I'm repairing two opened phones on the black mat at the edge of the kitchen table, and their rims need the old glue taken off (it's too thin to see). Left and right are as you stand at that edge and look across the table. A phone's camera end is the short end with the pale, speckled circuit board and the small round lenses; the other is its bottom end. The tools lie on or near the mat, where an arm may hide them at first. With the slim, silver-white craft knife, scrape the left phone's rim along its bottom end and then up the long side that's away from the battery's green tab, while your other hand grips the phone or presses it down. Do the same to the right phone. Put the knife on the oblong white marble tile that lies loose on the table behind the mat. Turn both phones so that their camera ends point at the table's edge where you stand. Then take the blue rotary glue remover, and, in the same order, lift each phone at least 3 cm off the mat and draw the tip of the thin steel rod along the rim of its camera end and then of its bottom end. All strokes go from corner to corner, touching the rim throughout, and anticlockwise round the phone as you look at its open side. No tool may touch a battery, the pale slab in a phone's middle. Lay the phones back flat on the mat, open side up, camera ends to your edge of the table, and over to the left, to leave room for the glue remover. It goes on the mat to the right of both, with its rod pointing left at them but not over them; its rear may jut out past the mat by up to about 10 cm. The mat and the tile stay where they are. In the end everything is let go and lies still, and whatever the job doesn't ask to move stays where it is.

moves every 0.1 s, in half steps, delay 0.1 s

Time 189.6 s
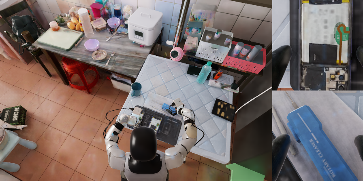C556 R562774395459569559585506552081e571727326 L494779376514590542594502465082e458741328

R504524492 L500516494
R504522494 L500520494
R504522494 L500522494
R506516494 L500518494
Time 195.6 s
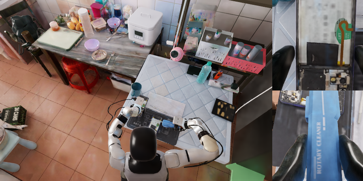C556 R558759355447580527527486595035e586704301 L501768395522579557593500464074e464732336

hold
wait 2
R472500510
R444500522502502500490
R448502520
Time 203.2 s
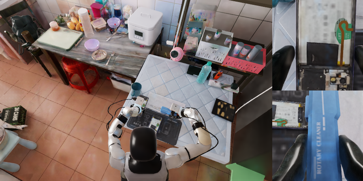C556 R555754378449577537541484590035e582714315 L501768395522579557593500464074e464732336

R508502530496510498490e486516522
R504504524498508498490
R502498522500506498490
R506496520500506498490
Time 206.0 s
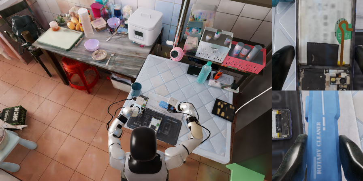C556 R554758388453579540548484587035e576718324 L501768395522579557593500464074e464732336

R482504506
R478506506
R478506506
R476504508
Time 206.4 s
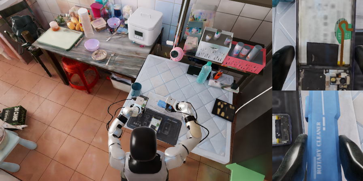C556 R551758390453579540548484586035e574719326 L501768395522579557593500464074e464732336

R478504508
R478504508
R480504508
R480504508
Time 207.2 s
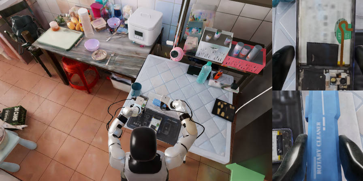C556 R542759393453579540548485587035e570719330 L501768395522579557593500464074e464732336

R486504502
R492504500
R494504498
R496488494
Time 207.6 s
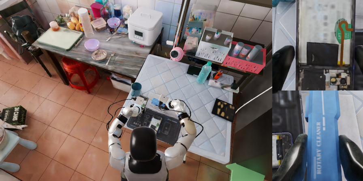C556 R541759394454579540548484586035e569719330 L501768395522579557593500464074e464732336

R494470490
R494474492
R490484496
R490492498
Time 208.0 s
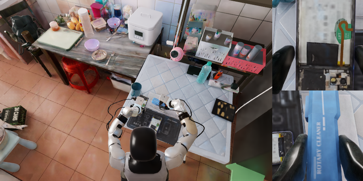C556 R541756393456580540548484586035e570718330 L501768395522579558593500464074e464732336

R492494498
R492494498
R492494500
R496496500
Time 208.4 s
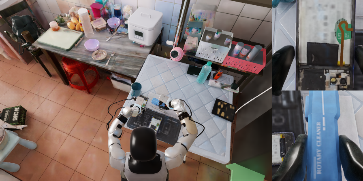C556 R541756393455580540548484586035e571717329 L501768395522579558593500464074e464733335

R498496500
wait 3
R526496488 L494508484494500502490
R554494476 L488516468490500504490
R570494468 L486524456486498504490
R564494464 L484528452484500504490
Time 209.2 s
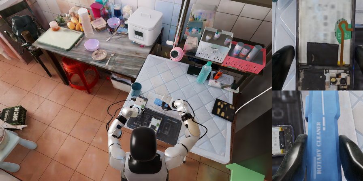C556 R549754389455580540549484586035e574716326 L499770391519581555594502465074e463734334

R564494464 L486526454486500504490
R566494464 L484524454486500506490
R562494456502496502490 L486526456486500504490
R560494450500494502490 L486526458486500504490
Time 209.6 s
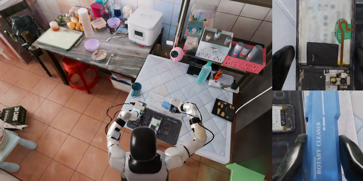C556 R561753382455580540547484587035e580714318 L496774384516586548594502465074e461738332

R556494446500492502490 L486528460486500504490
R540494440500488502490 L492524472490500502490
R538496430500488500490 L496522484
R532498426500488500490 L498522490
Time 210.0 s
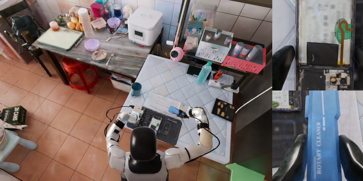C556 R571753371454581536543485589035e584711310 L495777379515589544594502465074e459740330

R524496428500486502490 L498522494
R524494428500486502490 L498520494
R524494434500486502490 L498518494
R516496454502490502490 L496518492
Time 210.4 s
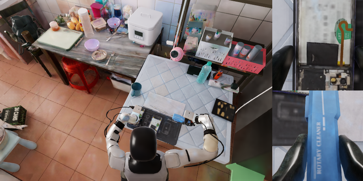C556 R576752358451581531535486593035e586705302 L495779379515588544594502465074e459740330

R514498464502494502490 L496516492
R520502462498498500490 L498514494
R522504462496498498490 L498514494
R520504468 L498514494
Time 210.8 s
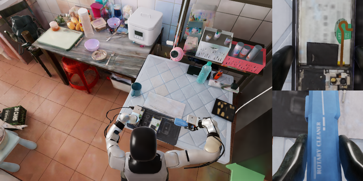C556 R577751352448580529530485594035e586701299 L494780379515588544594502465074e459741330

R520504470498500498490 L498514494
R522506474 L496514494
R520506478498502498490 L496514492
R520506480 L496512492
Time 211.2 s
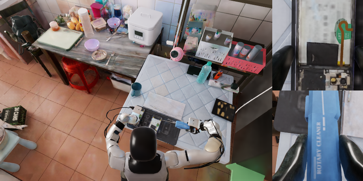C556 R578751348447580528527484595035e585699298 L495780379515588544594502465074e459741329

R522506478496502498490 L496512492
R522506478496502498490 L498508496
R520508484496504496490 L500506498
R516508486494506496490 L500504498
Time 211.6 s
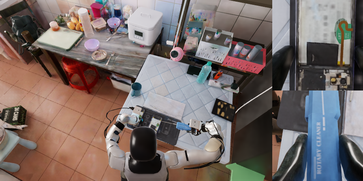C556 R579751346446580527525484595035e585699298 L494782379514589543594502465074e459741329

R516508490494506496490
R514508490494506498490
R514510492494506498490
R514508492496506498490
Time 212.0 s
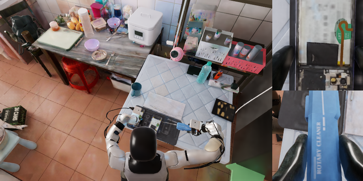C556 R580751346447581527526485595035e585698297 L494782379514589543594502465074e459741329

R512508494496504498490
R506504496
hold
hold
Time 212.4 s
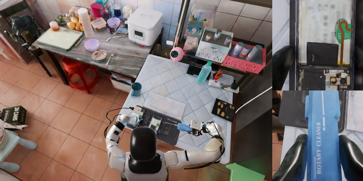C556 R581752345448581527528486595035e585698297 L494782379514589543594502465074e459741329

hold
L500502500500500500514
L500500500500500500509
L500500500500500500507
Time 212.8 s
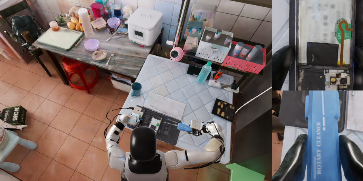C556 R581752345448581527528486595035e585698297 L494782379514589543594502466081e459741329

hold
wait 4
L500480500
L502460500
L528454488502502498500
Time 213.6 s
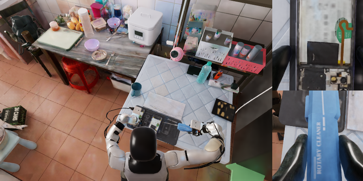C556 R581752345448581527527486595035e585698297 L494780378514589543594502465082e460742329

L554460476506502496500
L552474478506502496500
L548484476506498498500
L554490472506498498500
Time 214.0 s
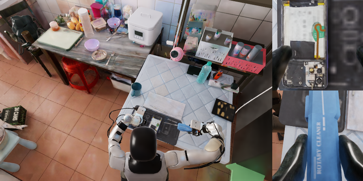C556 R581752345448581527527486595035e585698297 L502775375515588545593502465082e464743329

L562492468
L560494468506500498500e548524486
L562494466506500498500e552524482
L558494470508498498500
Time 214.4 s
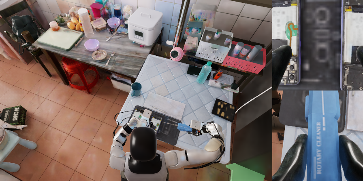C556 R581752345448581527527486595035e585698297 L516775367520587546593498462082e471746327

L544496480508496500500
L538504480506498502500
L532504484506500502500
L526506486
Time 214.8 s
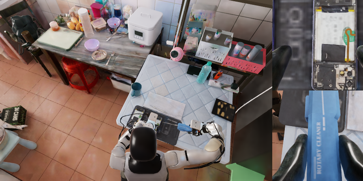C556 R581752345448581527527486595035e585698297 L524774364521585549593499463082e478749325

L520506488
L512512492
L504516496
L500520498
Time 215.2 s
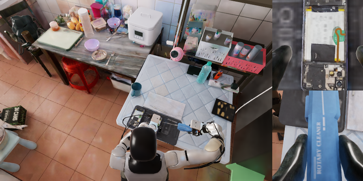C556 R581752345448581527527486595035e585698297 L526775362520584550593500464082e480750324

L500520498
L498520498
L498514498
L498508500
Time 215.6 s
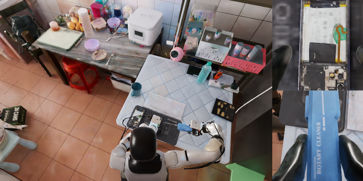C556 R581752345448581527527486595035e585698297 L526778362519584550593500464082e480750323

hold
hold
hold
hold
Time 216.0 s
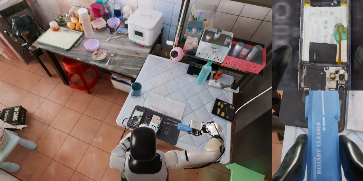C556 R581752345448581527527486595035e585698297 L526779362519584550593500464082e479750323

hold
hold
hold
L500504500
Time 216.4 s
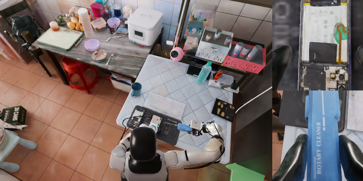C556 R581752345448581527527486595035e585698297 L526779362519584550593501463082e479750323

L502506500502500500500
L502508498
L502508498
L502510500
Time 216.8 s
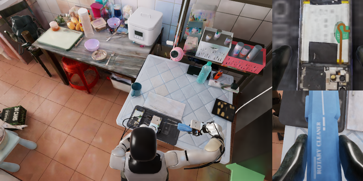C556 R581752345448581527527486595035e585698297 L526780362518584551593501464082e479751322

L502510500
L500514500
L500514500
L500510500
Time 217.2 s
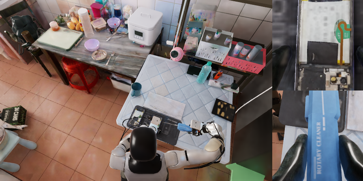C556 R581752345448581527527486595035e585698297 L526782362519584551593501464082e479751322

hold
hold
hold
hold
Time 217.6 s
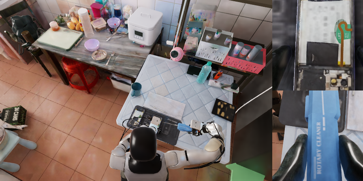C556 R581752345448581527527486595035e585698297 L526782362519584551593501464082e479751322

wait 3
L498502498498502500478
L498502498498500500478
L500502498498502500487
L498502500500500500487
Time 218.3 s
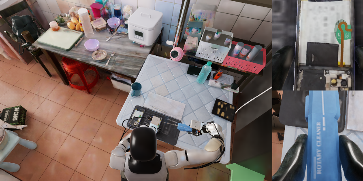C556 R581752345448581527527486595035e585698297 L526782362519584552593501464074e479751322

L498502500500500500487
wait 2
L500480500
L500458502
L488446526504500498490
L484438552512500492490
L488452546512500492490
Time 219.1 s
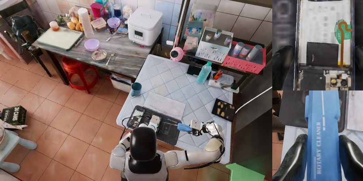C556 R581752345448581527527486595035e585698297 L522778366517584552593503464074e477750324

L486462550514500490490
L482464560516500488490
L478464562518498492490
L476462566518498492490
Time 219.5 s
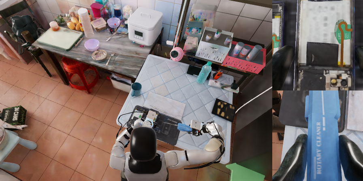C556 R581752345448581527527486595035e585698297 L517775374520580556593502464074e473747327

L478462570518500490490
L474462568518498492490
L474462570518496492490
L476458574520498490490
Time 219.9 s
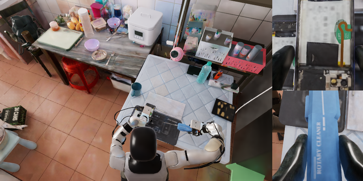C556 R581752345448581527527486595035e585698297 L513773382524577560593500463074e468743330

L476458570520496492490
R474506510 L490466544514498494490
R446510522 L504472524510500494490
R444512520 L506470518510498496490
